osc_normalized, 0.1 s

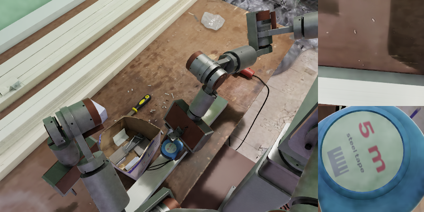R 334 182 117, 14 47 -87, 96 -28 0, 67. L 478 439 149, 2 2 -100, 4 -100 -2, 84. Camera 141 504 914, 35 -45 -82, -79 -61 0

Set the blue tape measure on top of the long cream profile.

[-0.003, -0.004, -0.018, -0.008, 0.014, -0.007, 0.38, 0.000, 0.000, 0.000, 0.000, 0.000, 0.000, -1.00]
